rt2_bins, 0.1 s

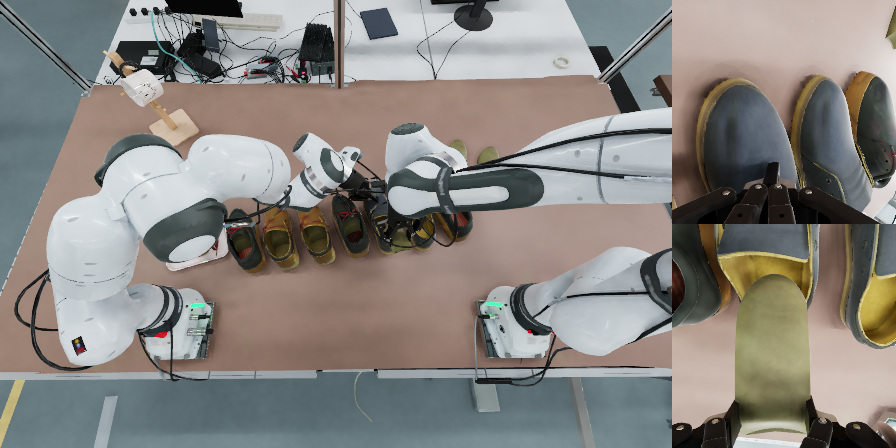R 185 -166 164, -43 -11 -90, 22 -97 1, 54. L 371 -116 73, -14 -69 -71, 17 -73 66, 0. Camera -48 16 931, 35 1 -94, 0 -100 -1

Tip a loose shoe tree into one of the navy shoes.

0 134 129 123 129 126 128 214 128 129 127 128 128 128 254
